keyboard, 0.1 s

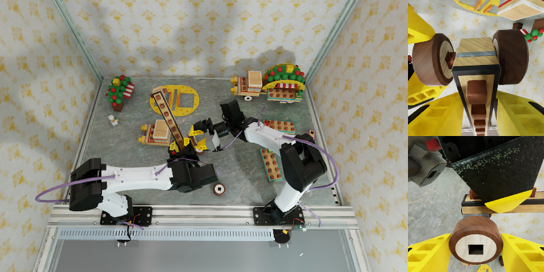R -32 762 415, -93 26 -25, -35 -84 42, 51. L -80 732 387, -19 19 96, -94 24 -24, 31. Camera 954, 1 87 49, 100 -1 0

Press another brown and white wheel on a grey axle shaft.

R> x42 L> x31
